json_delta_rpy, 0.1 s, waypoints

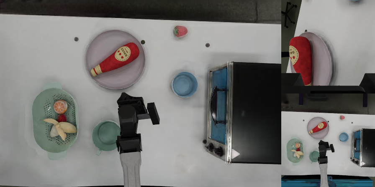R 511 70 84, 68 -10 -72, -72 -30 -63, 37. Camera 516 27 1046, 2 -2 -100, 2 -100 2

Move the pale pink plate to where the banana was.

{"arm": {"position": {"x": 5.1, "y": -6.3, "z": -16.0}, "rotation": {"roll": 0.5, "pitch": 0.3, "yaw": -1.3}, "grip": 0.49}}
